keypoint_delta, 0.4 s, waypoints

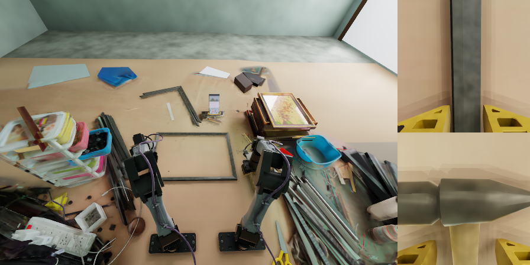R 316 836 410, 1 99 -11, 99 1 10, 40. L -259 833 485, 0 94 33, 100 0 1, 20. Camera 850, 2 76 65, 100 -3 0

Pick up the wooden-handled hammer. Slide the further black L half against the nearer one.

R500501499505499501496499500 L500500500480500500520500500
